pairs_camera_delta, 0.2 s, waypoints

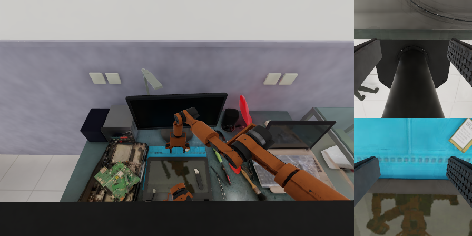R 3 208 940, -1 63 78, 100 0 1, 71. L 5 436 755, 1 63 78, 100 0 -1, 70. Base. Camera 888, 0 -64 -77

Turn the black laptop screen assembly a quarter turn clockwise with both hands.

R: position x=+0 y=+1 z=+1 rotation rx=+0.0 ry=+0.1 rz=+0.1 grip=+2 | L: position x=+0 y=+0 z=+0 rotation rx=+0.0 ry=-0.1 rz=-0.1 grip=+2
